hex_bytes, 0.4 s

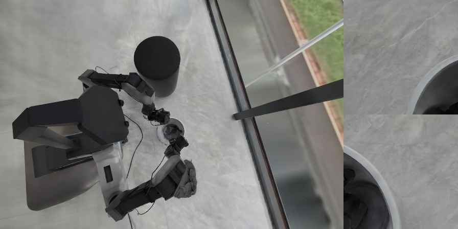R 32 893 -75, 17 98 5, 29 -1 -96, 78. L -30 896 136, 48 86 14, 29 0 -96, 60. Camera 1205, 0 99 17, 100 0 0

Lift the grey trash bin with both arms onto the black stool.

7AE7F795D80480880428774280D9297F98027F65D8
